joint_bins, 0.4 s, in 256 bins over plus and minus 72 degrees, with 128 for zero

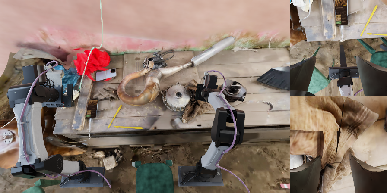R joints -8 107 71 -18 3 2, 437 -383 58, 56 -14 -82, -21 -98 2, 57. L joints 10 85 110 -86 6 11, 277 350 314, 48 -1 -87, -3 -100 0, 87. Camera -88 -38 981, 51 1 -86, -1 -100 -2

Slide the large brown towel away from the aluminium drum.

128 128 128 128 127 128 0 128 128 128 128 128 128 255
